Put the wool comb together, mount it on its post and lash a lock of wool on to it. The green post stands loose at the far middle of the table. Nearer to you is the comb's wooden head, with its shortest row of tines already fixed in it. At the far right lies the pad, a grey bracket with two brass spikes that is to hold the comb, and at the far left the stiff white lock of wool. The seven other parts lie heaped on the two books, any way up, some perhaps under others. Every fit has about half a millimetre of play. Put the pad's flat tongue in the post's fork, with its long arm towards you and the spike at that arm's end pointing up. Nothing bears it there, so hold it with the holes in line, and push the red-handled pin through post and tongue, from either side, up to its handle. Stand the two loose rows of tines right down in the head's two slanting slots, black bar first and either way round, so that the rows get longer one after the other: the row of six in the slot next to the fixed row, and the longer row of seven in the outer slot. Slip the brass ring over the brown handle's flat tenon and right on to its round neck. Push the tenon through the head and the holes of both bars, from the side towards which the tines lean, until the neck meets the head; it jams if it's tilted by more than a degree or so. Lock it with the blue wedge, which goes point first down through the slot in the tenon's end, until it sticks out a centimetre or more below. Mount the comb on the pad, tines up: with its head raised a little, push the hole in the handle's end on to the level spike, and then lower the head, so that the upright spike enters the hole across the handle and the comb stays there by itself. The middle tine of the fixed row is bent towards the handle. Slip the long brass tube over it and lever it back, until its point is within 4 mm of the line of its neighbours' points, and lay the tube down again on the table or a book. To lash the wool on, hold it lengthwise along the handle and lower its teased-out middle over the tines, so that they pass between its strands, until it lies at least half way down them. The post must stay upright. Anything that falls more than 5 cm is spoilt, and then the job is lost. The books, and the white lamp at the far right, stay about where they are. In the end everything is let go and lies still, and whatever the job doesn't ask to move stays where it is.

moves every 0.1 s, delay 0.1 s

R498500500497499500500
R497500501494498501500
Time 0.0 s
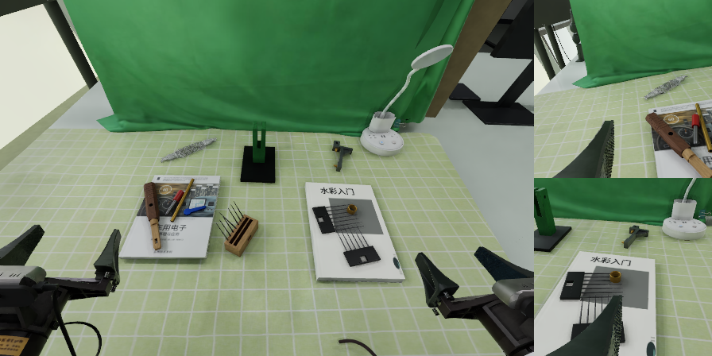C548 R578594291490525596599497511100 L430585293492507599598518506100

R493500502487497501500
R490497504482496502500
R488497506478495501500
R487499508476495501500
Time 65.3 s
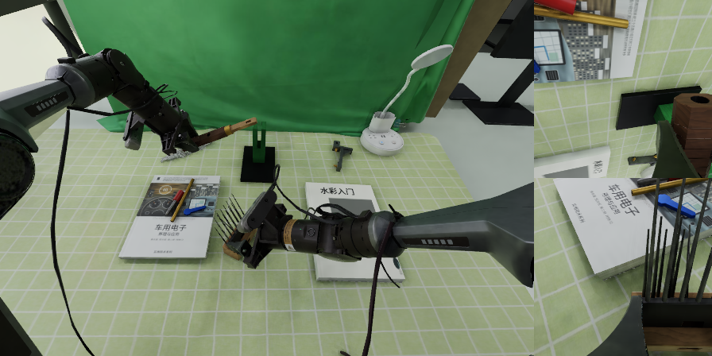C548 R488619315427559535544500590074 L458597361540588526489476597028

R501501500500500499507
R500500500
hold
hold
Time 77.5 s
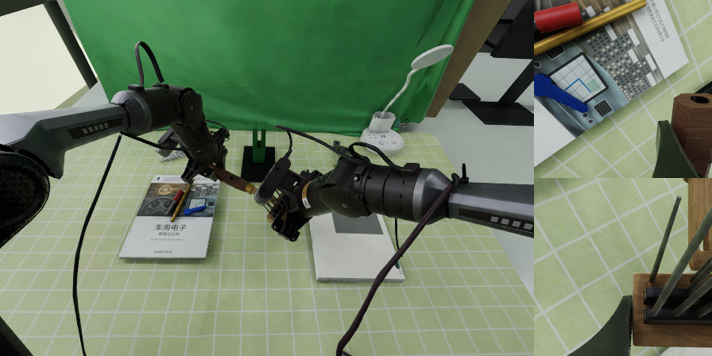C548 R513609324475587542548473584086 L471609348513596524549473583028

R499501501
hold
hold
R500500500
R499500500
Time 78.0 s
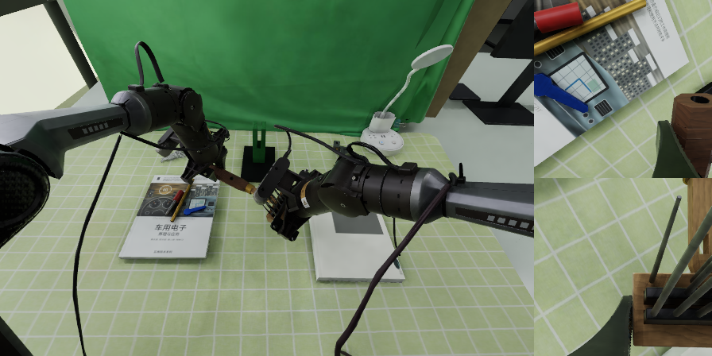C548 R513610324475587542548473584086 L471609348513596524549473583028

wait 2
R500500500
R499499501
hold
R498500501
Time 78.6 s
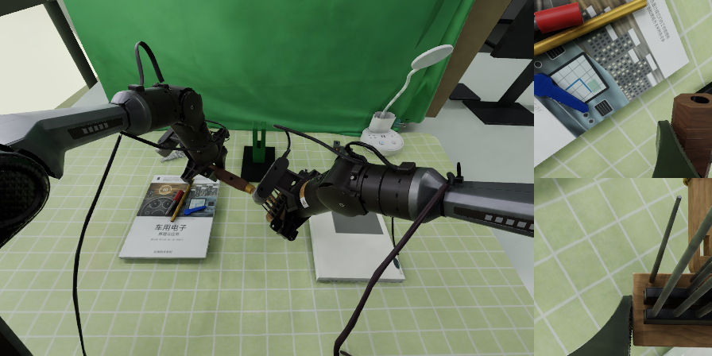C548 R512610324476587542548473584086 L471609348513596523549473583028

R497500502
R496499502
R496499502
R497499501
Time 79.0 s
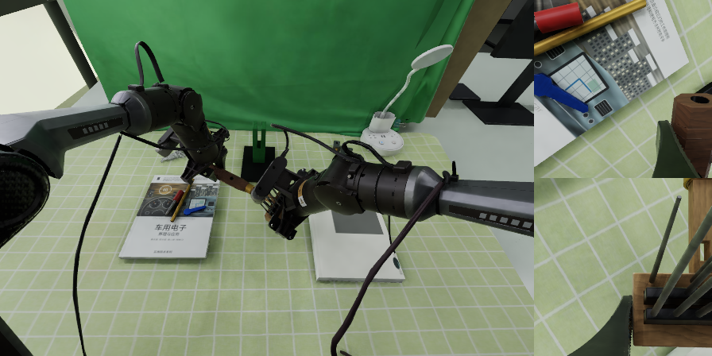C548 R512610324476588542548473584086 L471609348513596523549473583028

R498499501
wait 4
L500501500500501499490
L500502500
L502503499499500498490
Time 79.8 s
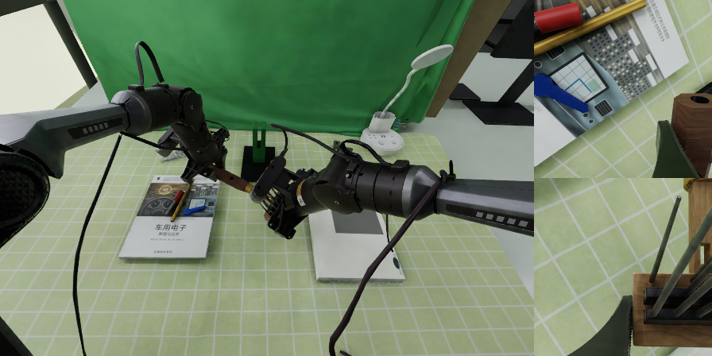C548 R511610325476588542548473584086 L471609348513596523549473583028

L504504497
L507503496
L509503494
L511503493
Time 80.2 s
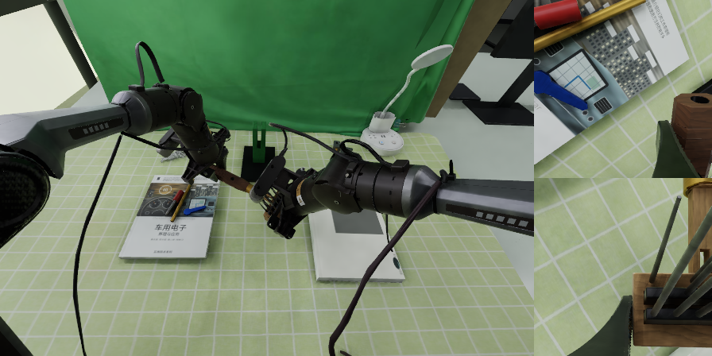C548 R511610325476587542548473584086 L473609347514596523549473583028

L511503493
L512502493
L515502491
L518501489
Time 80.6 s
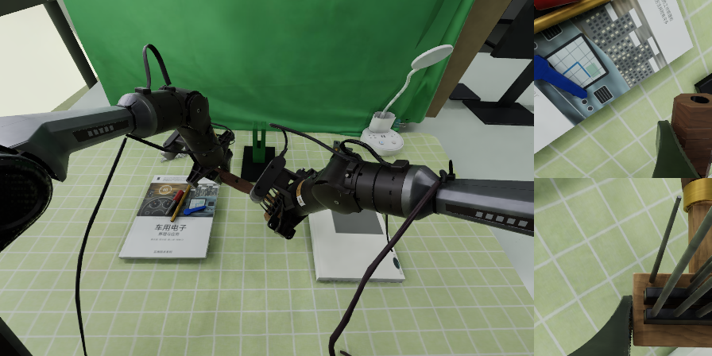C548 R512610325477588542548473584086 L475610346513596523549474583028

R498499500 L519501488
R498498501 L516500490
R497497501 L516499490
R496496501502499502490 L515499490
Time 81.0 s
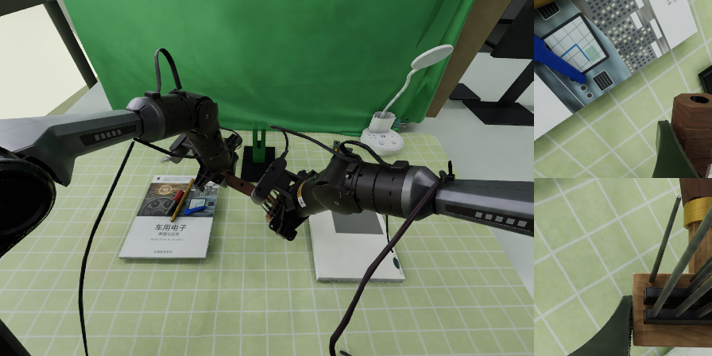C548 R512611324477588541548473584086 L478610344512597523549474583028

R497497501 L516499490
R497497501 L515499491
R496496502 L516498490
R497496502 L517498490500501497490
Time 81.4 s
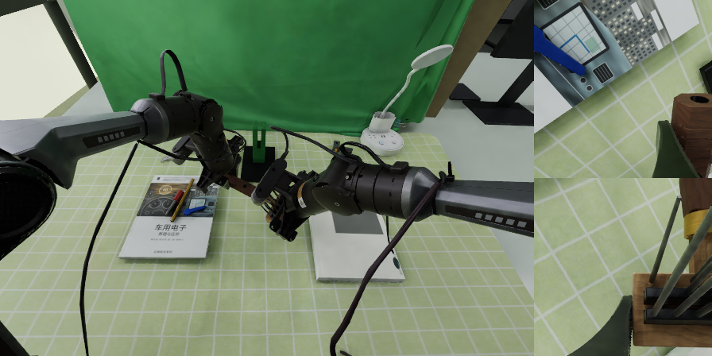C548 R512611324477588541548473584086 L480610343512597523549474583028

R497496501 L516499490500501497490
R497496501 L515499491500501497490
R497497501 L515499491499501497490
R497497501 L514499491499501497490
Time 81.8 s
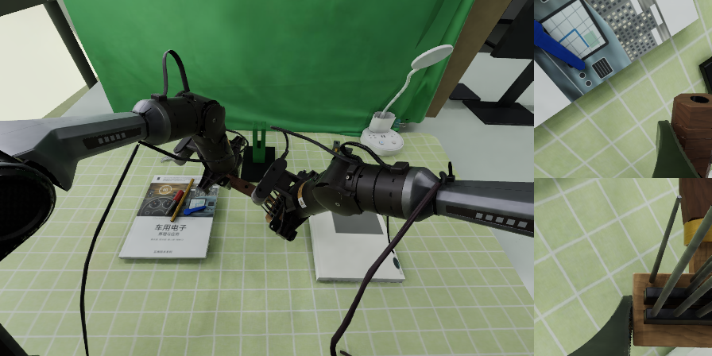C548 R512611324477588541548473584086 L481610343511596524549474583028

R497497501 L513499492499501497490
R498497501 L513499492499501497490
R498497501 L513499492499501497490
R498498501 L513499492499501497490
R498498501 L512500493
R497498501 L511500493
R497498501 L511500493
R497498501 L511500493
R497498501 L511500493
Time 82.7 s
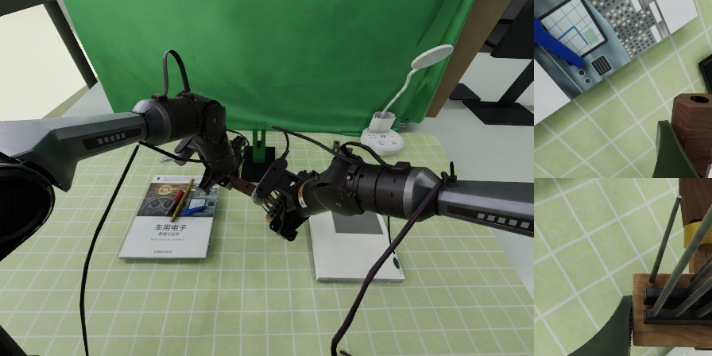C548 R513611324477588542548473584086 L481610343512596524549473583028

R497498501 L510500494
R497498501 L509500494
R497498501 L509500494
R497498501 L508500494
R497498501 L508500495
R497498501 L508500495
R497498501 L507500495
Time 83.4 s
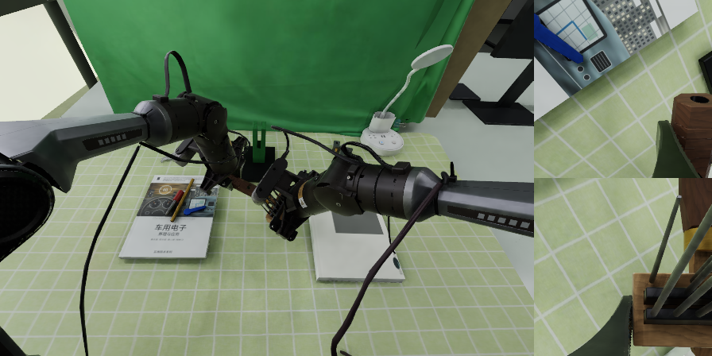C548 R513611324477588542548473584086 L482610342512596524549473583028

R498499501 L507500495
R497498501 L507500495
R497498501 L507500495
R497498501 L507500495
R497498501 L506500495
R497498501 L506500495
R497498501 L506500495
R498498501 L506500496
R497498501 L506500496
R498499501 L505500496
R497498501 L503501497
R497498501 L502501498
R498499501 L501502499
R497498501 L499502500
R497498501 L498502500
R498499501 L498503500
R498499501 L498503500500500499490
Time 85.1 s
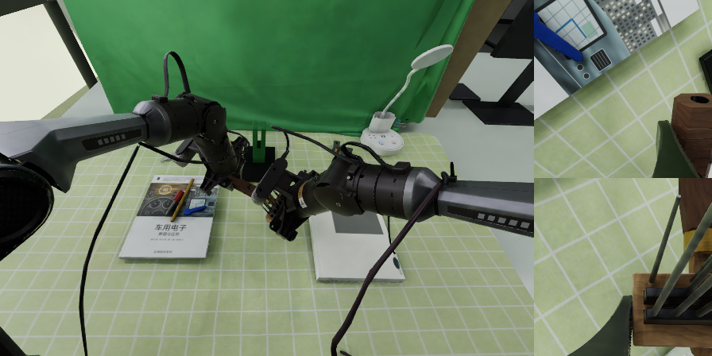C548 R512611324477588542548473584086 L482610342513596524549473583028

R498499501 L501503499
R498499501 L503502497
R498499501 L506502496
R498499501 L505502496
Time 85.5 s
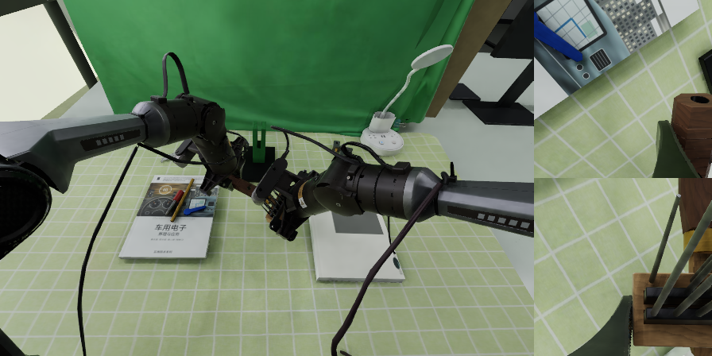C548 R513611324477588542548473584086 L482610342514596524549472583028

R498499501 L507502495
R498499501 L509503494
R498499501 L509502494
R498499501 L508502495
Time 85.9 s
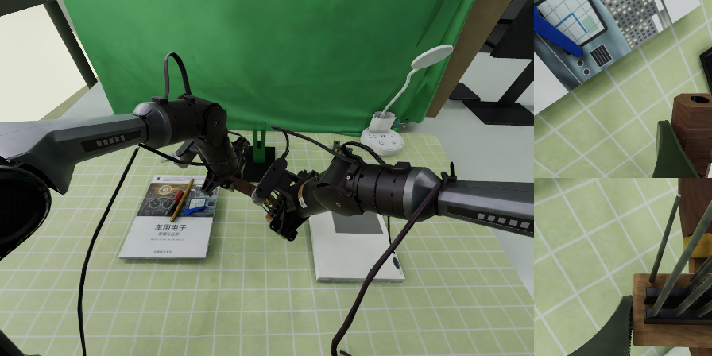C548 R512610324476588542548473584086 L484610341514596524549472583028

L503503498
L502503498
L502502498
L502503498
L502503498
L502502498
L502502498
L502503498
L502503498
L502502498
L502502498
L502503499
L502503498
L502502498
L502502498
L502503498499501500514
L502502498499501500514
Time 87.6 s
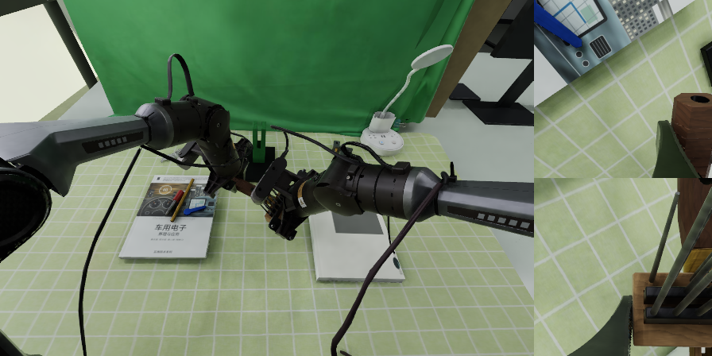C548 R512610324476587542548473584086 L484610341514596524548472583029

L502502498499501500512
R512510495496502496490 L492503505
R520517492493503493490 L485503509501498503500
R519516493493503493490 L486502508501498503500
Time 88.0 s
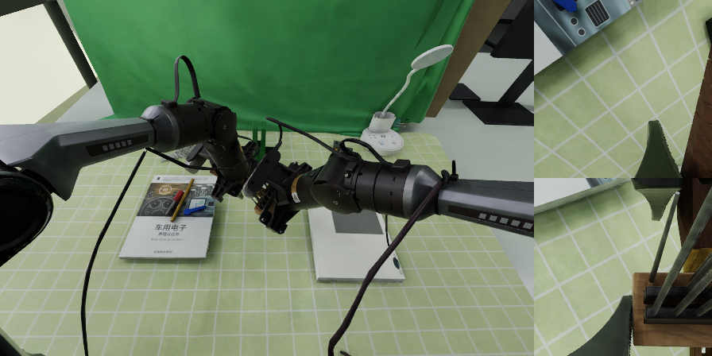C548 R507607326469584546547471584086 L489610338518596522549472583041

R516513494495503494490 L489502506
R510508496497502496490 L493502504
R505505498 L497501502
R502501500
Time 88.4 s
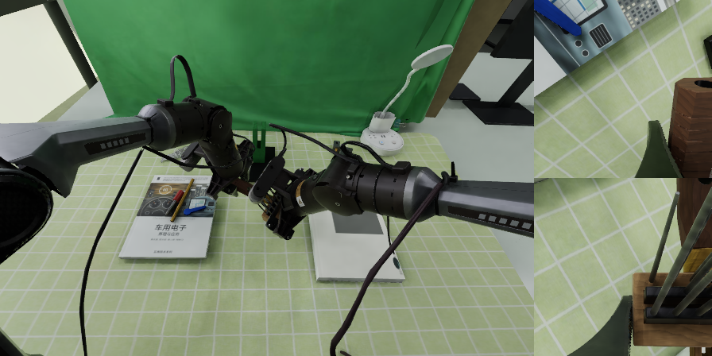C548 R511610324474587542547473584086 L486610340515596523548473583041

hold
hold
hold
L500494499
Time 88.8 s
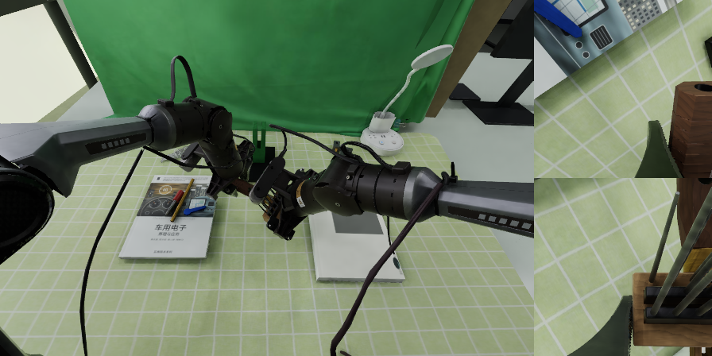C548 R511610324475587542547473584086 L485610340515596523549473583041

L499488497
L497476494
L495463492
L496462492
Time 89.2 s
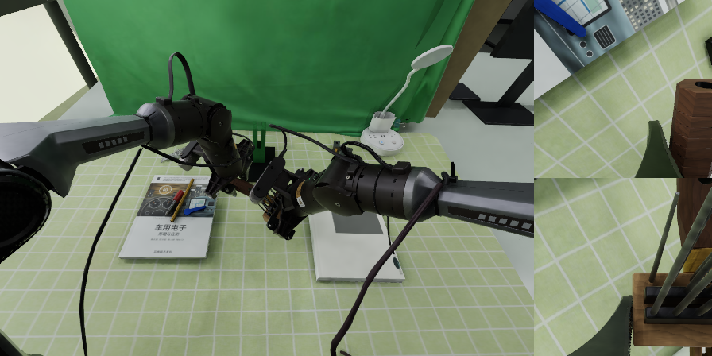C548 R511610324475587542547473584086 L485607339514596522549474583041

L497467494
R500504497497503501490 L499480495
R499507493495505502490 L501487497
R498513485490510505490 L502491498
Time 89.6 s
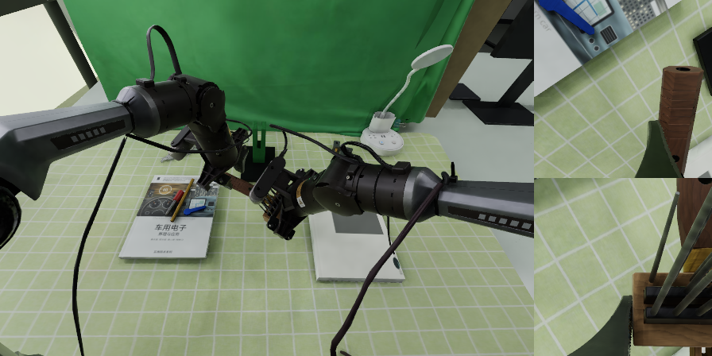C548 R511610324475587542549474583086 L483601337514597522548474584041

R497519478485514507490 L502491499
R496525474482516508490 L502491499
R495526473482516508490 L502492499
R495520480488511505490 L502493499
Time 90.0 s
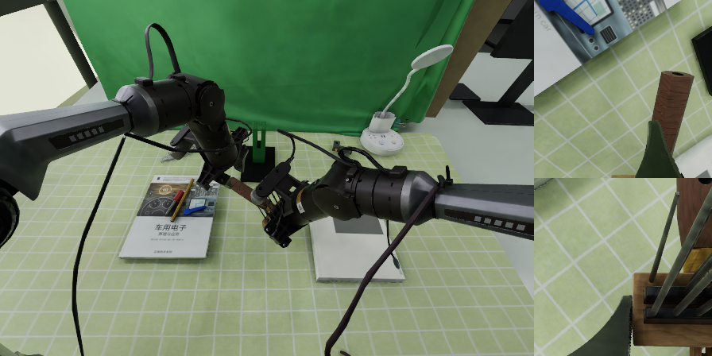C548 R511615318475591532564491576086 L483600338515596523548473583041

R496519486492507503490 L502495499
R496519491495504502490 L502498499
R496519493496503503490
R495516495497503503490
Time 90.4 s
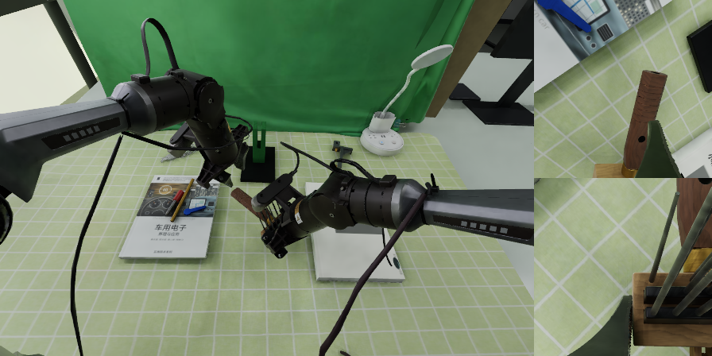C548 R511620315475593528569497573086 L484598337515596523549473583041

R495514496498502502490
R495512498
R496512498
R496512498
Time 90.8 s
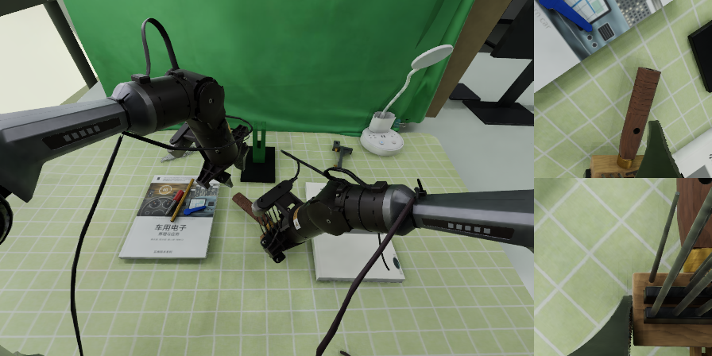C548 R511624314475593527571499570086 L484598337515596523549473583041

R496510498
R497509498
R497507499
R497506499
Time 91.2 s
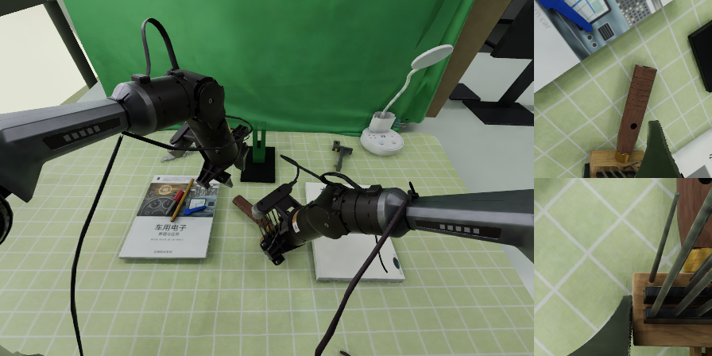C548 R511626314475593526571499570086 L484598337515596523549473583041

R497504498
R497503498500499501514
R497503498500499501514
R497503498500499501512
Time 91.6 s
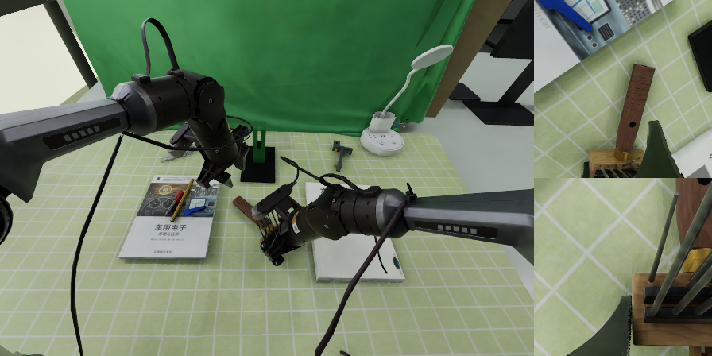C548 R510627314474593527571500570098 L484598337515596523549473583041

R499504497
R500504496
R501504497
R502504498
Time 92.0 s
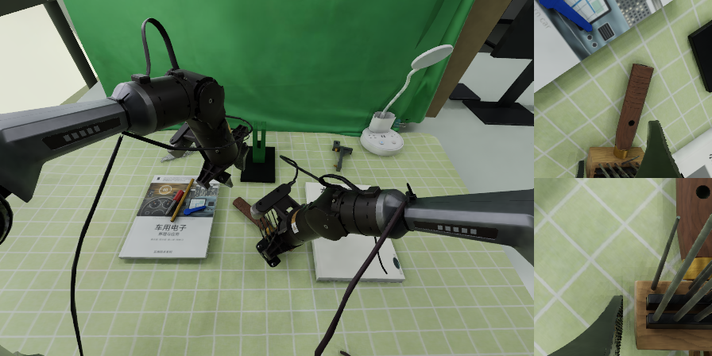C548 R509626314472592527571500571098 L484598337515596523549473583041

R502504498
R502503499
R501502499
hold
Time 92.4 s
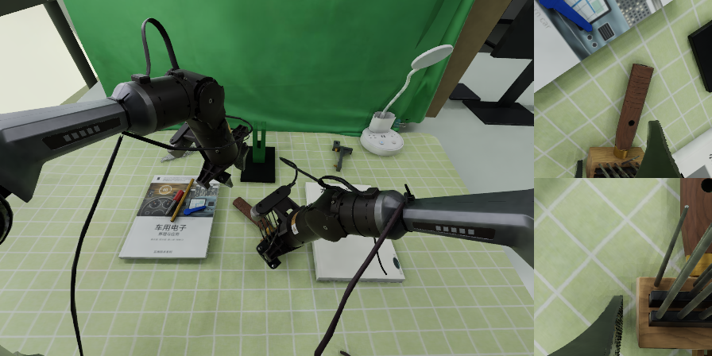C548 R510627314473593527570500571098 L484598337515596523549473583041

hold
hold
R502496498 L496501499499497498523
R504493497 L492503499498495497523
R508482494500500499500 L482507497496488494512
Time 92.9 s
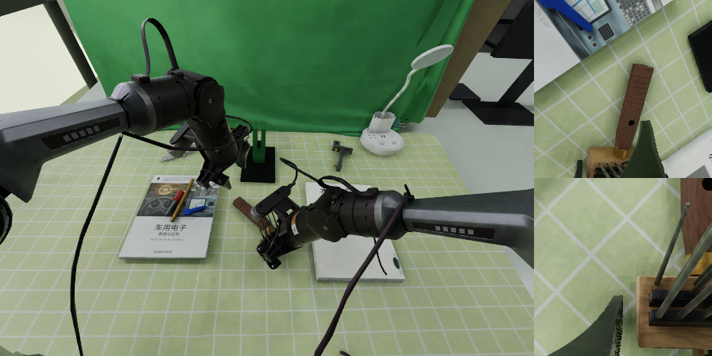C548 R510627314473593526570500571098 L484598337515596523548473583057

R511471493 L475510495493483491500
R519465498501500498500 L470512494492479489500
R527465502501500496500 L469513494491478488500
R534469508502501494500 L473512494492480489500
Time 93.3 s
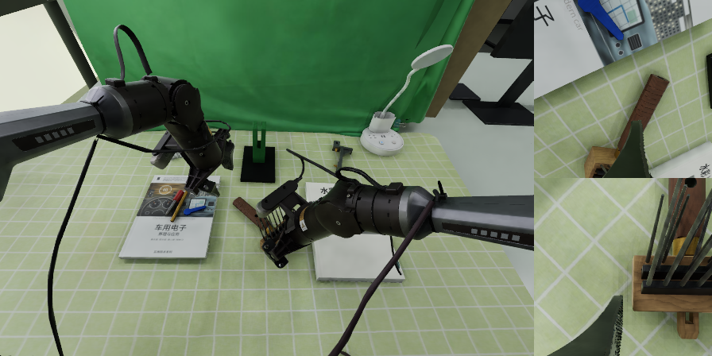C548 R514620312475593526570499571098 L475601335519596519531476592064

R537470512502501494500 L476511495493482490500
R536471514503500494500 L479509495494484491500
R536470516504500493500 L479509496494484491500
R536470516504500493500 L478509496494484491500
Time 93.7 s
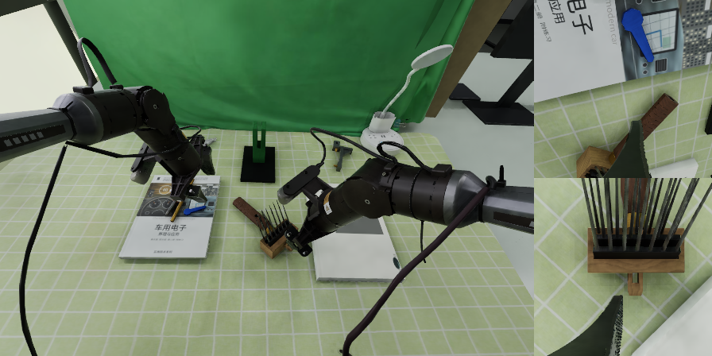C548 R526611315482595527571493570098 L467605333526595516508482598064

R535471515504500493500 L479509496494485492500
R529475512503500495500 L477509495494483491500
R523480510503499496500 L476510494494483491500
R516485507503499497500 L480508495495485492500
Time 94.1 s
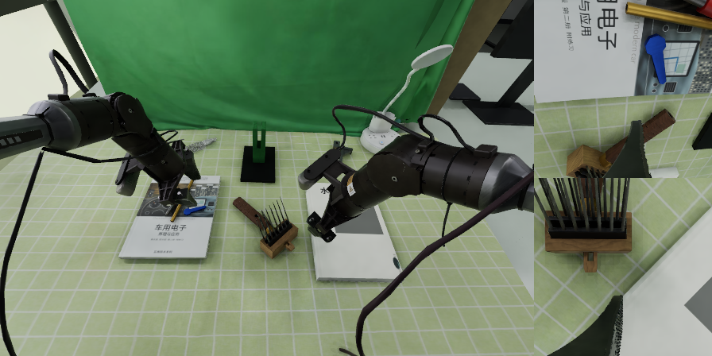C548 R536605318488595529571488570098 L460607331532594515489488599064

R509488506503500498500 L483507496495487493500
R505491504 L485506497496489494500
R503492504 L487506497496490495500
R502492504 L489506497496491495500
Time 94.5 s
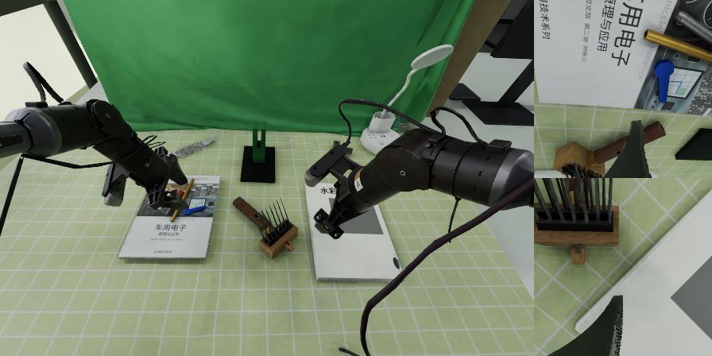C548 R537604319489595529570486570098 L454609330535592515475494597064

R502492504 L490505497497492496500
R502492504 L493504497498494496500
R502494503 L493504496498495496500
R502496502 L492504497498494496500
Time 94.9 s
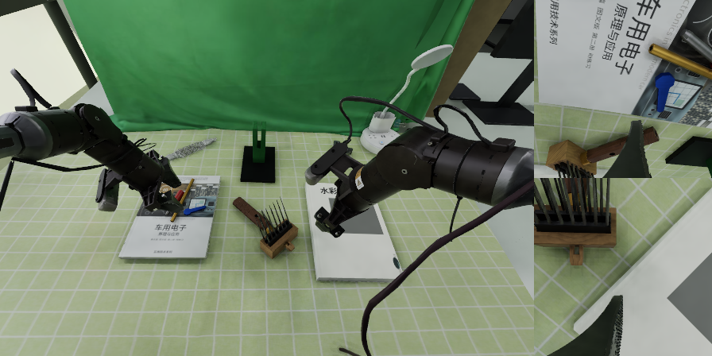C548 R538602319489594531570485570098 L452610330538592515469498595064

R501498501 L492504497498494497500
L494503498498496498500
L497502498499498499500
L498502499
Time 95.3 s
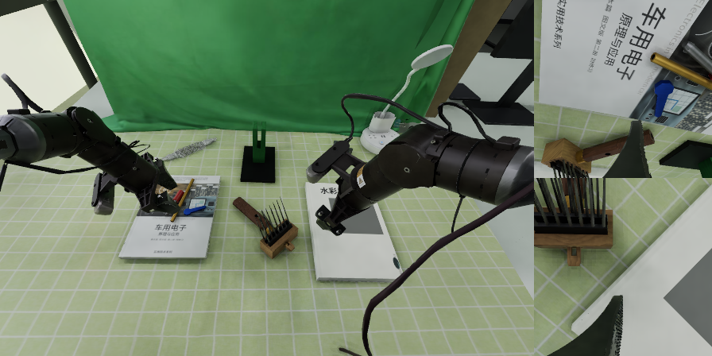C548 R538602320489594531570485570098 L450611329538591515465499594064

L499502499
L499502499
L499502499
L499502499
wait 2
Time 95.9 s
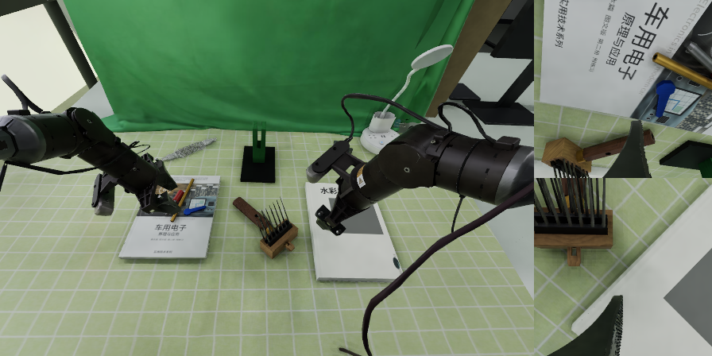C548 R538602320489594531570485570098 L450611329539591515465500594064

hold
hold
L502506500499500500466
L505512500499500499466
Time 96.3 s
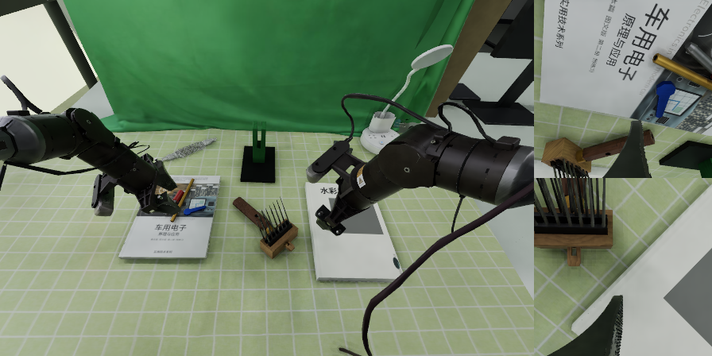C548 R538602320489594531570485570098 L450611329539591515465500594050

L508521500499500499479
L510526501498501500500
L511526501
L510521500
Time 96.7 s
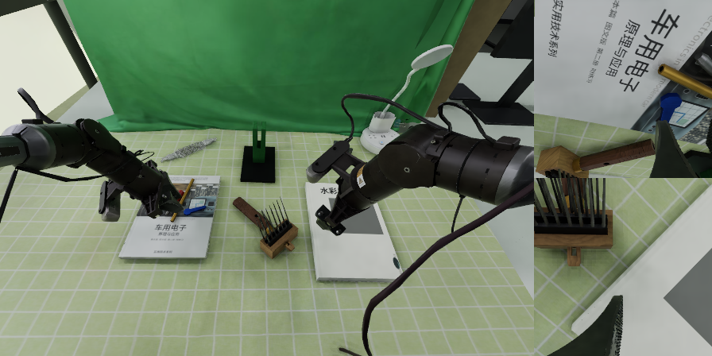C548 R538602320489594531570485570098 L452617329539591514464501593030

L509517500
L508515500
L508513500
L507512500
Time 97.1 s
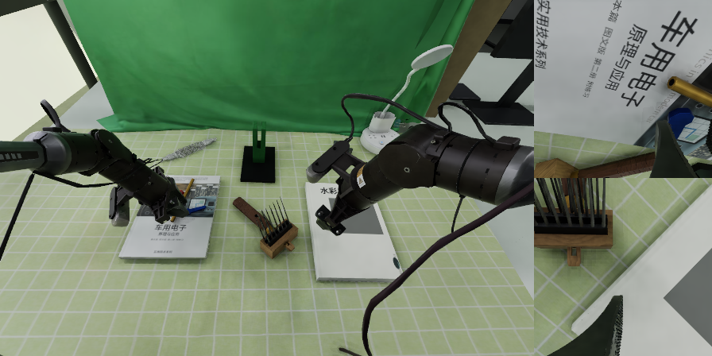C548 R538602320489594531570485570098 L453622330539591514464501593030

L507512500
L506510500
L506509499
L506508499
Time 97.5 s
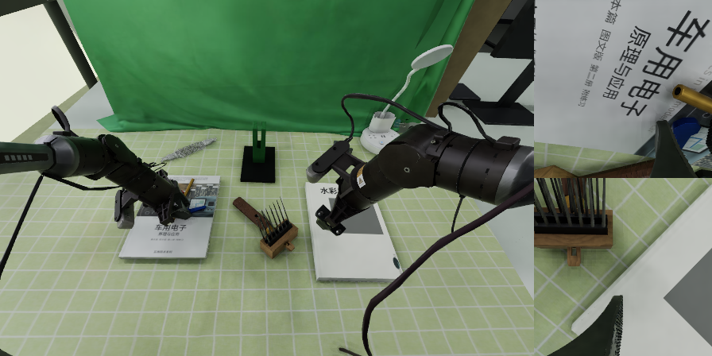C548 R538602320489594531570485570098 L454624330539591515464501593030

L505507499
L505506498
L504506497
L504506497
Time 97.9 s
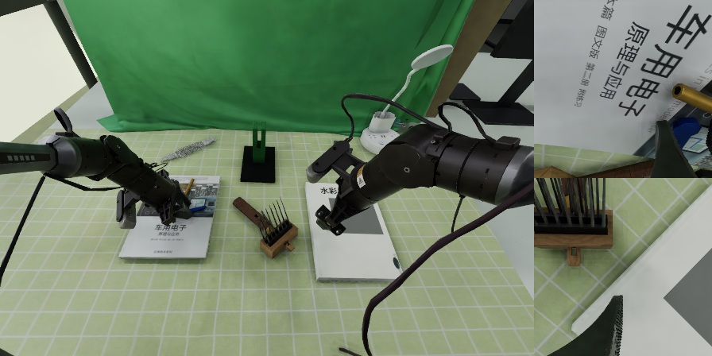C548 R538602320489594531570485570098 L455624331539591516464499593030

L504506497
L504506497
L503506497
L503506497
L503506497
L502505497
L502505497
L502505497
L502505497
L502505497
L502505497
L502505497
L502505497
L502505497498501500470
L502505497498501500470
L501505495497501500483
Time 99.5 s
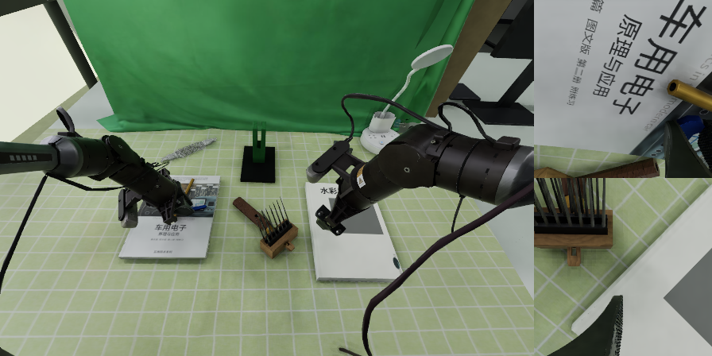C548 R538602320489594531570485570098 L455624332539591517464498593017

L501505495497501500483
L501505495497501500483
L501505495497501500490
L501505495497501500490
L501505495497501500490
L501505495497501500490
L501505495497501500490
L501505495497501500490
L501505495497501500490
L501505495497501500490
L501505495497501500490
L501505495497501500490
L501505495497501500490
L501505495497501500490
L501505495497501500490
L501501495497501500490
L501496495497501500490
L501486496498502500490
L501477497500503501490
L502470504507506503490
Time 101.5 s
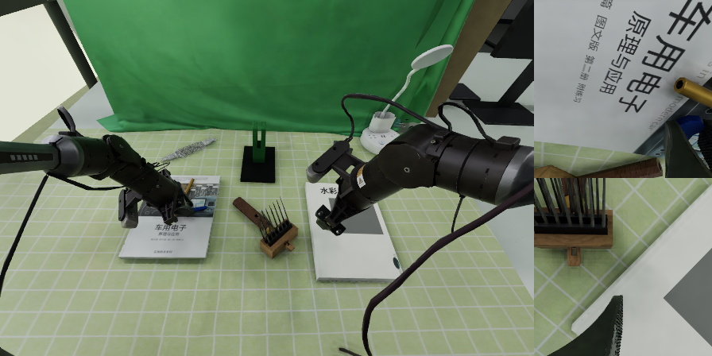C548 R538602320489594531570485570098 L456624330539591513465502594017

L502463512514508505490
L503460518520510506490
L503460521523511507490
L503458523525512508490
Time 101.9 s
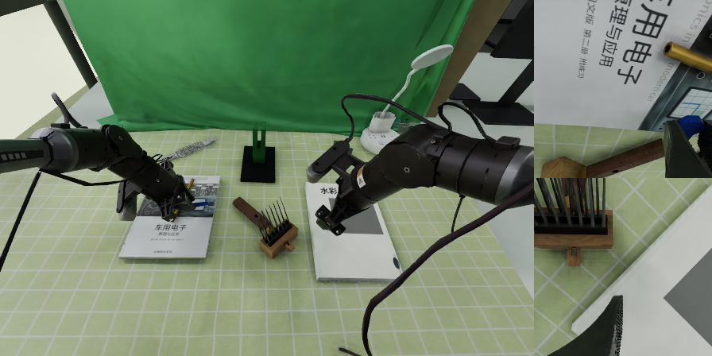C548 R538602320489594531570485570098 L458616332536591520476488596017

L503457524526511508490
L504454523527511508490
L505453523527511508490
L506455520526512508490
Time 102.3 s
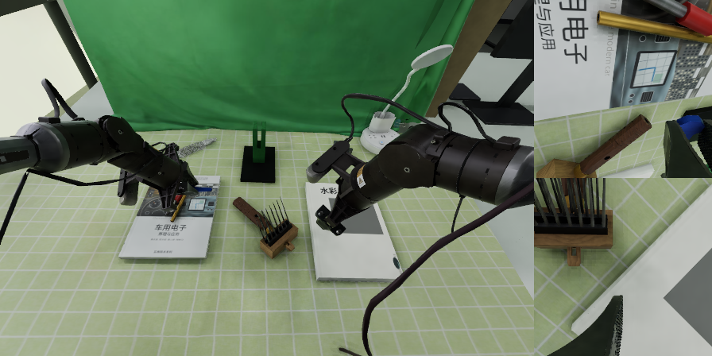C548 R538602320489594531570485570098 L461607337533587537490464593017

L506457517526512509490
L507464511524513510490
L508471506523514512490
L508479501521515513490
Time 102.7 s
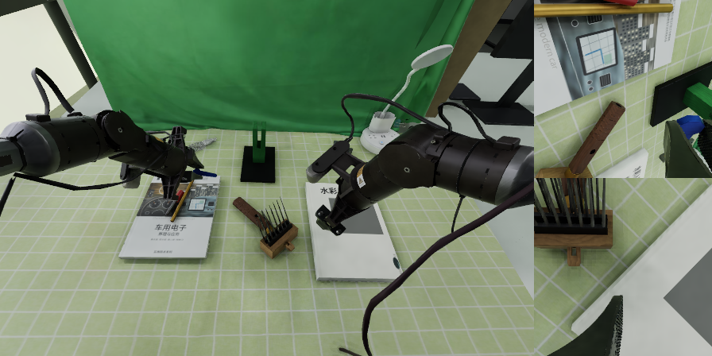C548 R538602320489594531570485570098 L464599340532580550508445583017

L509482499521516513490
L510481499521516513490
L510480500521515513490
L511479500521515512490
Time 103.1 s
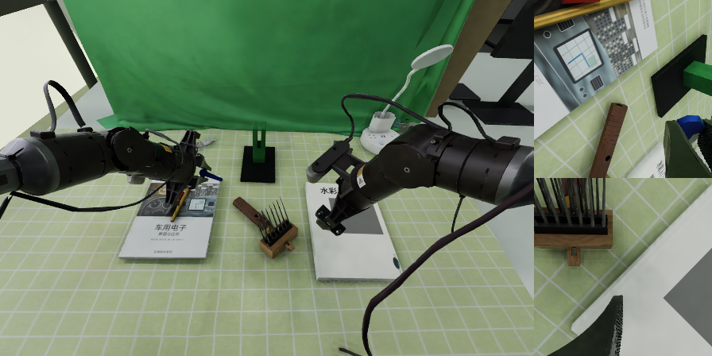C548 R538602320489594531570485570098 L469599338531576558531435569017

L512478500522515512490
L513476500522515512490
L514475500522515511490
L515474500523515510490
